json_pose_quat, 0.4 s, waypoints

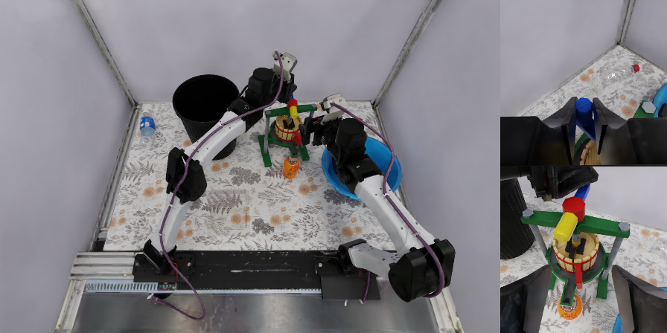R 370 -174 310, 92 35 -16, 35 -93 1, 69. L 527 -124 322, 74 -66 -10, -67 -75 0, 18. Camera -177 8 961, 51 1 -86, 1 -100 -1
{"right": {"position": [0.370, -0.174, 0.310], "rotation": [0.115, -0.749, -0.139, -0.637], "gripper": 0.069}, "left": {"position": [0.527, -0.124, 0.322], "rotation": [0.237, 0.693, -0.266, 0.627], "gripper": 0.018}}

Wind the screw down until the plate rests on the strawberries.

{"right": {"rotation": [0.115, -0.748, -0.136, -0.640], "gripper": 0.070}, "left": {"position": [0.519, -0.112, 0.324], "rotation": [0.248, 0.687, -0.278, 0.624], "gripper": 0.000}}
